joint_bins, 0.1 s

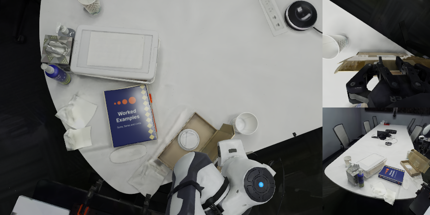R joints -38 24 2 -132 -1 156 -103, 419 -303 182, 0 2 -100, -91 40 1, 40. Camera 464 -94 1011, 11 3 -99, 26 -96 0

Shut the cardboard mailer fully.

133 129 129 127 127 129 134 116
